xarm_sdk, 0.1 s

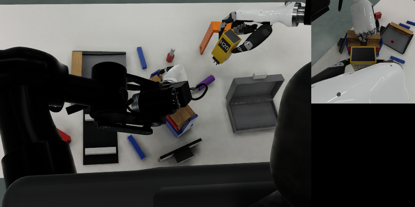R 438 -120 246, -44 62 -65, 81 59 0, 39, tips -36 115 223, -30 170 204, -40 120 159, -60 125 150, -80 130 142. L 350 31 118, 4 16 -99, 57 -82 -11, 44, tips 36 113 225, 30 174 207, 41 123 159, 61 128 151, 82 134 144. Camera 5 181 879, 39 -16 -91, -6 -99 14
right.set_servo_cartesian([437.6, -119.6, 245.6, 179.8, -49.4, 126.0])
right.set_gripper_position(341)
right.move_thumb(-35.9, 115.0, 223.1)
right.move_index(-29.7, 170.1, 204.5)
right.move_middle(-39.6, 120.0, 158.6)
right.move_ring(-60.1, 125.1, 150.1)
right.move_little(-80.3, 130.0, 142.2)
left.set_servo_cartesian([350.0, 30.9, 118.2, -173.7, -7.0, 34.0])
left.set_gripper_position(401)
left.move_thumb(35.8, 113.4, 224.9)
left.move_index(30.2, 174.2, 207.2)
left.move_middle(40.9, 122.6, 159.0)
left.move_ring(61.3, 127.7, 150.8)
left.move_little(81.6, 134.4, 144.4)

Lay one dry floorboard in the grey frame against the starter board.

right.set_servo_cartesian([437.6, -119.6, 245.5, 179.8, -49.4, 126.0])
right.set_gripper_position(0)
right.move_thumb(-35.9, 114.8, 223.1)
right.move_index(-29.7, 169.9, 204.5)
right.move_little(-80.2, 129.9, 142.1)
left.set_servo_cartesian([349.1, 35.1, 119.9, -174.0, -7.3, 34.1])
left.set_gripper_position(0)
left.move_thumb(35.8, 113.3, 224.9)
